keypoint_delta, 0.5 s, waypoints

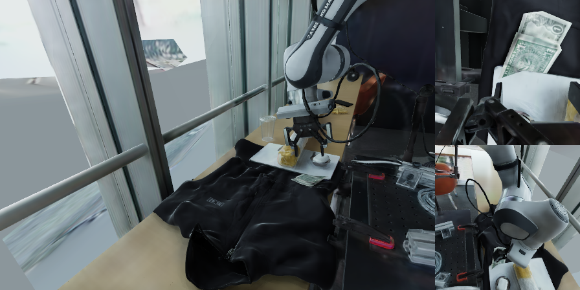R 278 347 618, 12 97 -22, -86 21 47, 76. Camera 404, -3 42 91, 100 8 0

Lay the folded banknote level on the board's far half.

R494514453446514481490495555
